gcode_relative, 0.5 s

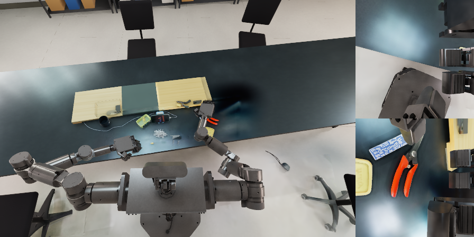R 613 -288 114, 17 -16 -97, -65 72 -24, 47, tips -59 -62 139, -70 -117 137, -46 -135 136, -5 -90 64. L 281 248 130, -29 4 -96, 74 -62 -25, 9, tips -57 97 113, -55 109 109, -30 132 119, -11 105 32. Camera -94 -28 1317, 47 -3 -88, -2 -100 2

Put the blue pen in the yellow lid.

T1 G91 G1 X-26.7 Y35.9 Z-13.6 A6.5 B6.3 C-8.2 S50.6
T1 M100 (middle) -0.4 -0.9 0.5
T2 G91 G1 X0.0 Y0.0 Z0.0 A0.0 B0.0 C0.0 S10.0
